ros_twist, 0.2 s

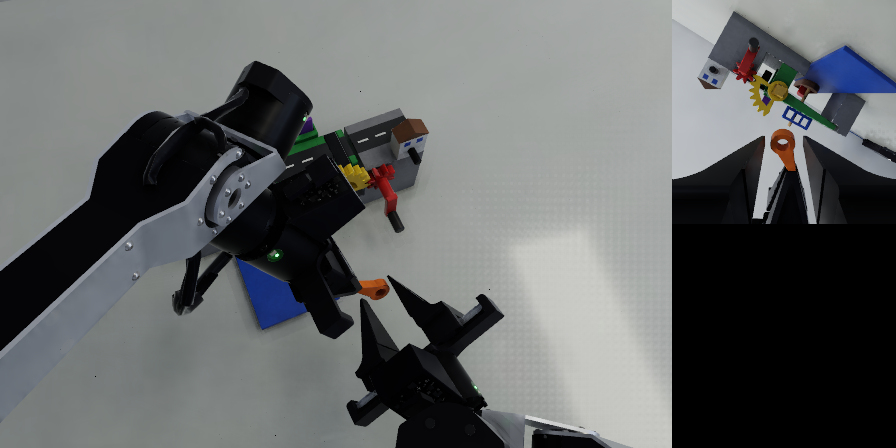R 249 -77 132, 93 19 -32, -34 81 -49, 34. L 262 -46 160, -17 -52 -84, 93 19 -31, 9. Camera 109 2 636, 41 -9 -91, -22 -98 0

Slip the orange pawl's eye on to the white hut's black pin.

right_twist: {linear: {x: -0.004, y: -0.002, z: -0.004}, angular: {x: 0.02, y: -0.01, z: 0.00}}
right_gripper: {position: 0.036}
left_twist: {linear: {x: 0.002, y: -0.003, z: 0.001}, angular: {x: -0.02, y: -0.02, z: 0.00}}
left_gripper: {position: 0.000}
